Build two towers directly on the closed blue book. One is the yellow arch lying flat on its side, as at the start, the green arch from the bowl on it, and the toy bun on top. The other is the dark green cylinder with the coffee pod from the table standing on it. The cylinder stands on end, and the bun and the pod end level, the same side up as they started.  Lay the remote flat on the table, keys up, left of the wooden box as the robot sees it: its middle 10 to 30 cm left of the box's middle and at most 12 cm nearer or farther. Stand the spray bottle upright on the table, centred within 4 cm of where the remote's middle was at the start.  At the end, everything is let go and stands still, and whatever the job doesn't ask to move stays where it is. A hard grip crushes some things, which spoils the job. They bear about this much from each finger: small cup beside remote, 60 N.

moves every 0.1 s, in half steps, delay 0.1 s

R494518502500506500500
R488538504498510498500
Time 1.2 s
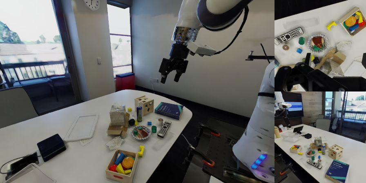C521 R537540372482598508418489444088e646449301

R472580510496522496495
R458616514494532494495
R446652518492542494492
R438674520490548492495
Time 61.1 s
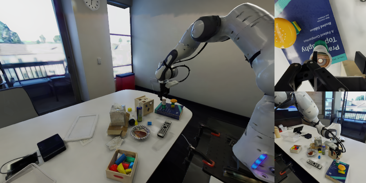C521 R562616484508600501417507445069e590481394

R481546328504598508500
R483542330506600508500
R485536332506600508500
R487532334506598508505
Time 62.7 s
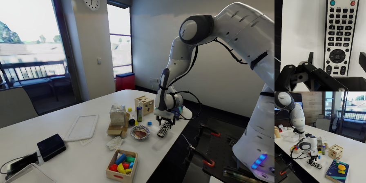C521 R555649429503600498415503552079e571484384

R496502500502506506500
R496500498502504506500
R498500498502504504500
hold
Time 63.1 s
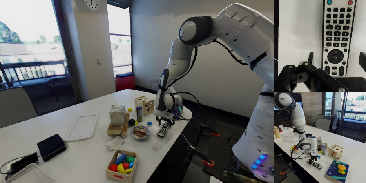C521 R554649430501600499416502554079e571485385

R502500496
R504500496
R504500496
R506498496
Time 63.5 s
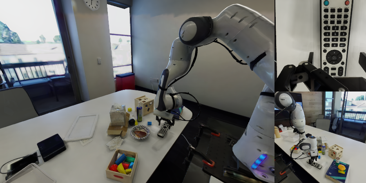C521 R553650430500600500417500555079e571485385

R504498496
R502498498
hold
hold
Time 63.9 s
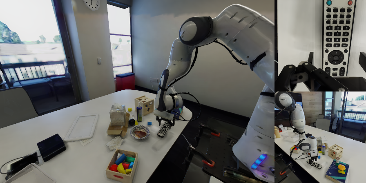C521 R554650429500600500416501554079e571485385

hold
R498506500
R498516500
R498522500
R498528502500502502500
R498524504500502502460
R496518508500502502460
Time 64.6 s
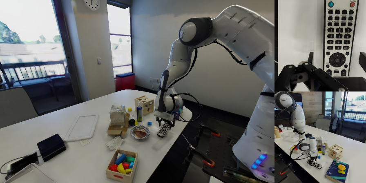C521 R554652428500600500416500554076e571486386

R496514510500502500460
R492510512500500500460
R492510510500500500460
R494510508500500500460
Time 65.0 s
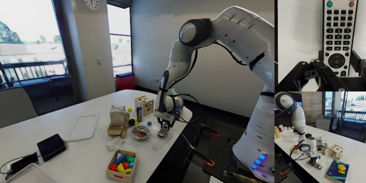C521 R554652429500600500416500555050e572487387

R498490500500500500460
R502472494500500500460
R498428484
R492382478
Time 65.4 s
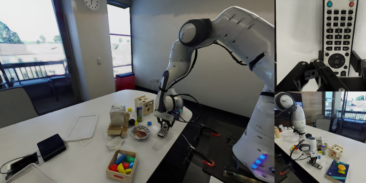C521 R554652429500600500416500555050e572484385

R468352452500484500490
R448336424498466498490
R422360388496444496490
R409392364496426496490
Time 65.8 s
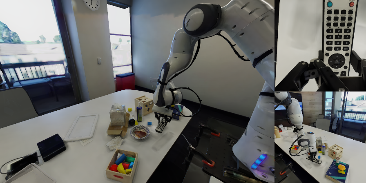C521 R544635425498600501410497543050e571475376

R405430350498418494490
R407456350500416494490
R407470352500416494490
R403476356500416496490
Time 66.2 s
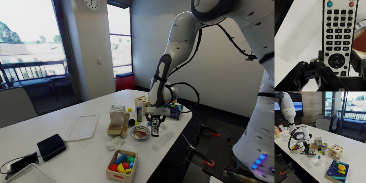C521 R526629404498600500400498503050e566467363

R401474360500416496490
R399474364500416496490
R396472370500416496490
R392474372500418496490
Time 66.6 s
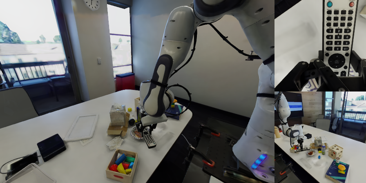C521 R509628382498600500408498462050e561467354

R390476374502418496490
R388480376502416496490
R386486378504416496490
R384492380504416496490
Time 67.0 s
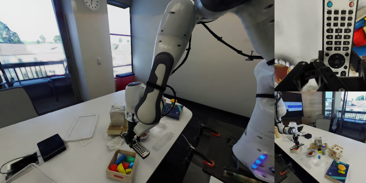C521 R493625364498600499428497431050e558467346

R382498382504416496490
R380500382504416496490
R378502384506416496490
R376502384506418496490
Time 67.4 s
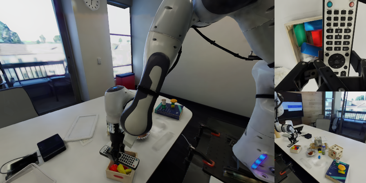C521 R475623343498600498462497407050e553472341

R374506384506416496490
R372512384506414498490
R380542396508416498490
R388570408508420498490
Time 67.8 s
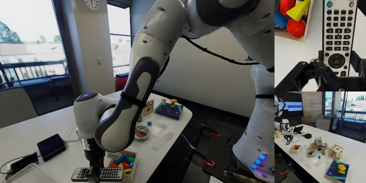C521 R458623323499600497504497400050e546481336

R412606436508444498490
R432632458508468498490
R454630484508484498490
R468620500508492500490
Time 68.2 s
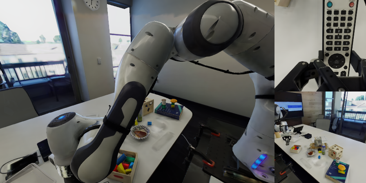C521 R447638310500600496531496405050e538499332

R476586512508494500490
R478558516510496502490
R480526514510496502490
R482508512510496502490
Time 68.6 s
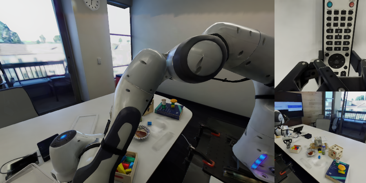C521 R445651310501600495531495405050e536511331

R486498512510496502490
R490496510510496502490
R494496510510496500490
R496498510510496500490
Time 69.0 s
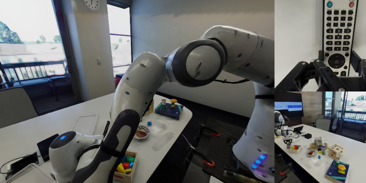C521 R444651310500600495532496405050e535513331

R498498510510496500490
R500498508508498500490
R502500506
R502498504
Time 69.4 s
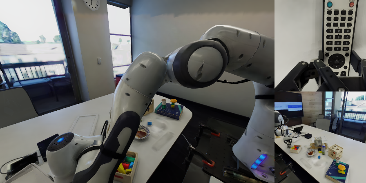C521 R443651311500600500535500406050e535513330

hold
hold
hold
hold
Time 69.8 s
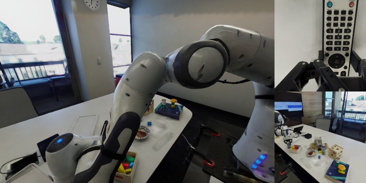C521 R443651312500600500534500406050e535513329

hold
R494506498
R486512498
R490520498
R494528496
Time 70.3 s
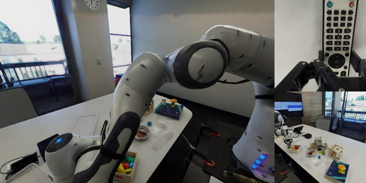C521 R443651312500600501533501406050e535514329

R498534494
R498536496
R496530496
R498530496
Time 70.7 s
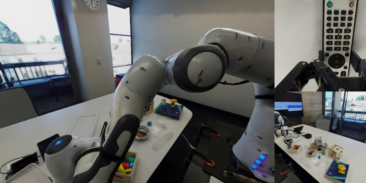C521 R443652312500600501533501406050e535516329

R502524498498500500526
R506518498498500500526
R512510498498500500526
R514500498498500500519
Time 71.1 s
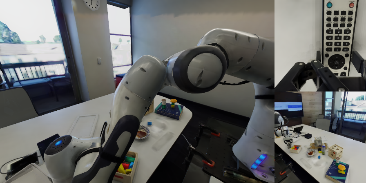C521 R443653312500600501533500406061e535516329

R514478498498500500510
R516458500
R522416512
R530382526
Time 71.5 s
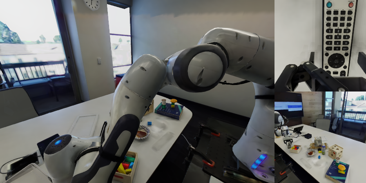C521 R442651312500600501533501406076e535514330

R552380574
R576392616
R597416650
R605436662496496496500
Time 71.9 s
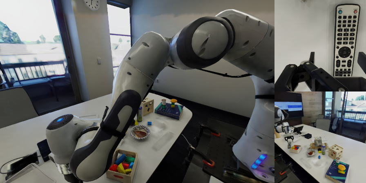C521 R444636323499600502531502405076e538500335

R605446660494494500500
R601448652494492502500
R597448646494490504500
R593446642494490504500
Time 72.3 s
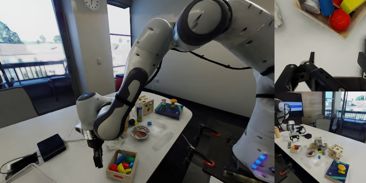C521 R457628354502600502529502404076e546487349

R589444640494490504500
R585444638494492504500
R581444638494492504500
R579446636494492506500
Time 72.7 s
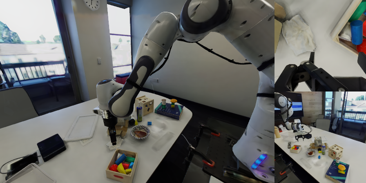C521 R467622376502600503530502405076e553480358

R579448636492492504500
R576448634492492504500
R576448632492492504500
R572448632492492504500
